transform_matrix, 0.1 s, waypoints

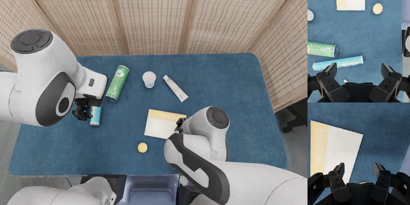R 293 -87 114, -5 20 -98, -97 -25 -1, 58. L 331 249 320, 0 2 -100, -100 3 0, 85. Camera 158 1 878, 35 6 -93, 15 -99 -1
right matrix: 0.242 -0.969 -0.045 0.293 -0.948 -0.246 0.202 -0.087 -0.207 -0.006 -0.978 0.114; gripper: 0.058
left matrix: -0.026 -1.000 0.001 0.331 -1.000 0.026 0.016 0.249 -0.016 -0.001 -1.000 0.320; gripper: 0.085

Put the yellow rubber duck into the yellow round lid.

right matrix: 0.242 -0.968 -0.058 0.306 -0.940 -0.249 0.231 -0.131 -0.238 -0.002 -0.971 0.114
